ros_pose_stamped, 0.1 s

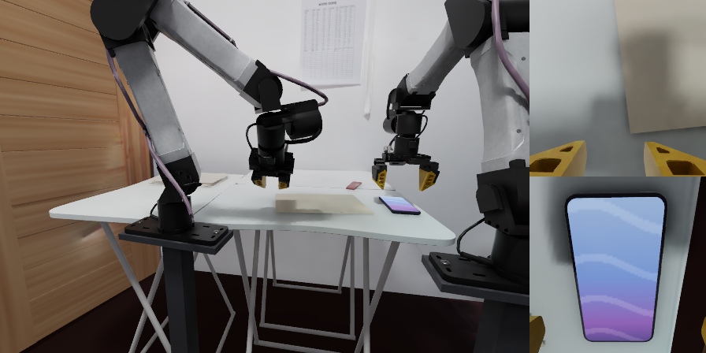R 347 -203 62, 1 0 -100, 10 -100 0, 94. L 187 126 81, 59 13 -80, 13 -99 -7, 32. Camera -387 -21 221, 94 27 -20, 28 -96 0
right_pose: {position: {x: 0.3474, y: -0.2031, z: 0.0615}, orientation: {x: 0.999, y: 0.048, z: 0.006, w: 0.001}}
right_gripper: {position: 0.0940}
left_pose: {position: {x: 0.1870, y: 0.1263, z: 0.0811}, orientation: {x: -0.947, y: -0.049, z: -0.313, w: 0.053}}
left_gripper: {position: 0.0322}

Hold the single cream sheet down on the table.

right_pose: {position: {x: 0.3642, y: -0.1968, z: 0.0653}, orientation: {x: 0.999, y: 0.047, z: 0.026, w: 0.002}}
left_pose: {position: {x: 0.1852, y: 0.1133, z: 0.0673}, orientation: {x: -0.929, y: -0.106, z: -0.350, w: 0.053}}
left_gripper: {position: 0.0320}
